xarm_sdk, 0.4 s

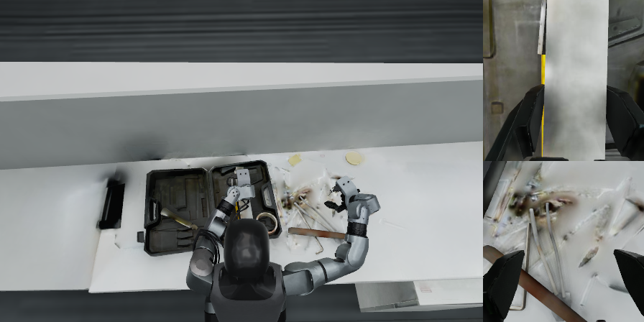R 311 -334 166, 46 30 -84, 50 -87 -4, 82. L 377 18 57, 42 7 -91, 15 -99 -1, 49. Camera -117 32 1144, 51 0 -86, 2 -100 2
right.set_servo_cartesian([310.7, -334.1, 166.5, -177.0, -33.2, 28.1])
right.set_gripper_position(850)
left.set_servo_cartesian([377.5, 17.9, 57.4, -179.5, -25.1, 8.5])
left.set_gripper_position(508)

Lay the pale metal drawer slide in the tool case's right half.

right.set_servo_cartesian([310.7, -334.1, 166.6, -177.0, -33.2, 28.2])
left.set_servo_cartesian([381.2, 8.7, 63.3, -179.5, -27.4, 7.0])
left.set_gripper_position(57)
